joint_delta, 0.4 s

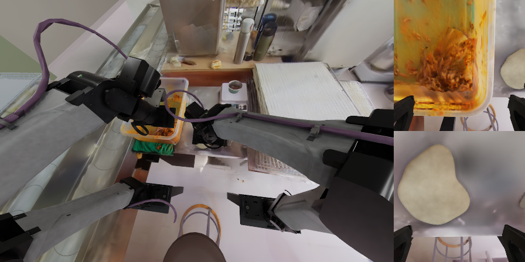R joints 48 104 69 -48 8 48, 250 -6 29, 18 -1 -98, -1 -100 1, 88. L joints -19 73 65 -62 -8 -17, 268 185 161, 37 2 -93, 1 -100 -2, 89. Camera 59 0 516, 43 11 -90, 10 -99 -7

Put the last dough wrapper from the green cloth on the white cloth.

R516543535511509517501 L551462487498529550501
